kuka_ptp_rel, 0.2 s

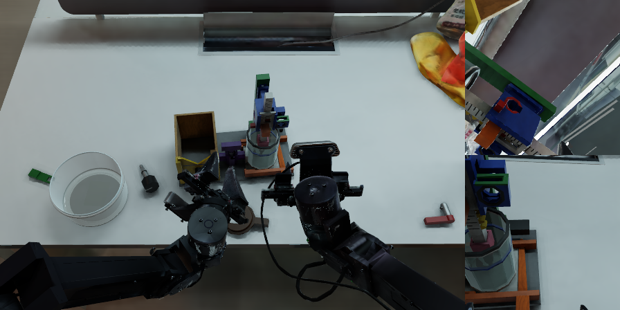R joints 37 80 50 2 29 17, 380 -111 174, 89 10 -44, 10 -100 -2, 55. L joints -51 100 45 47 -46 -132, 380 41 171, 99 -7 -12, 14 60 78, 46. Camera -4 -5 852, 51 4 -86, 6 -100 0

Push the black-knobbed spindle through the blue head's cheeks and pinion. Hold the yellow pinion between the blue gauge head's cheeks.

R: PTP_REL {A1 -0.25, A2 -2.33, A3 -4.95, A4 0.80, A5 0.46, A6 1.41}
R: GRIP(55.6)
L: PTP_REL {A1 0.85, A2 -2.37, A3 -0.60, A4 -4.29, A5 1.80, A6 2.28}
L: GRIP(45.8)
